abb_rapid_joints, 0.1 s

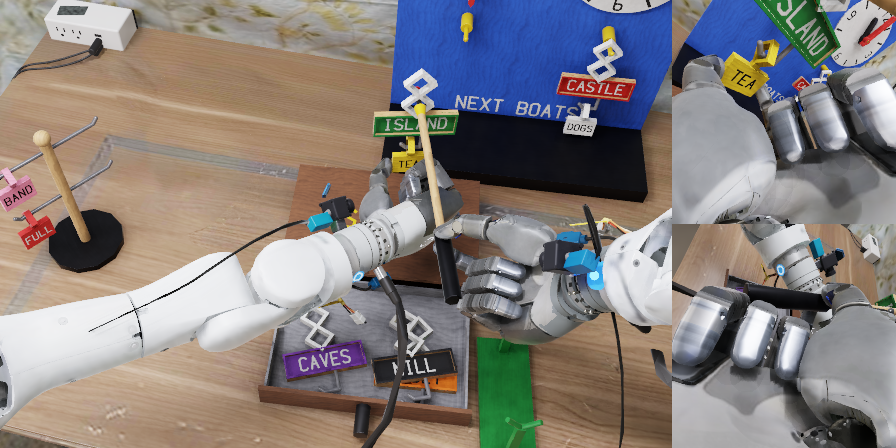R joints 44 -68 -115 -124 153 -17 -38, 506 -29 253, 28 95 -11, 9 8 99, 12, tips -38 -150 230, -39 -171 232, -15 -140 134, 6 -140 130, 26 -146 123. L joints 12 36 74 -86 142 0 -7, 698 26 141, 97 25 0, 25 -97 0, 39, tips -44 147 226, -44 199 227, -16 156 126, 5 157 121, 24 162 112. Camera 36 -18 883, 59 12 -80, 20 -98 0
T_ROB_R: MoveAbsJ [43.5,-67.6,-114.5,-123.9,152.8,-16.7,-38.1], vmax, fine, tool0;
T_ROB_R: g_MoveTo 11.6;
T_ROB_R: Set_thumb [-38.4,-149.6,230.1];
T_ROB_R: Set_index [-39.0,-171.4,231.8];
T_ROB_R: Set_middle [-14.9,-139.9,133.9];
T_ROB_R: Set_ring [6.0,-140.3,130.1];
T_ROB_R: Set_little [25.6,-145.5,122.6];
T_ROB_L: MoveAbsJ [11.6,35.9,73.8,-86.3,142.1,0.1,-7.1], vmax, fine, tool0;
T_ROB_L: g_MoveTo 38.7;
T_ROB_L: Set_thumb [-43.7,146.9,225.5];
T_ROB_L: Set_index [-44.4,198.5,227.1];
T_ROB_L: Set_middle [-16.0,156.0,126.1];
T_ROB_L: Set_ring [4.8,156.7,121.2];
T_ROB_L: Set_little [23.9,162.1,112.1];

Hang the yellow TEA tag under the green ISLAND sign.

T_ROB_R: g_MoveTo 0.0;
T_ROB_R: Set_thumb [-38.7,-149.3,230.2];
T_ROB_R: Set_index [-38.7,-170.5,231.6];
T_ROB_R: Set_ring [6.0,-140.2,130.2];
T_ROB_L: MoveAbsJ [11.7,34.9,74.1,-85.0,142.5,0.6,-7.2], vmax, fine, tool0;
T_ROB_L: g_MoveTo 0.0;
T_ROB_L: Set_index [-44.7,199.2,227.2];
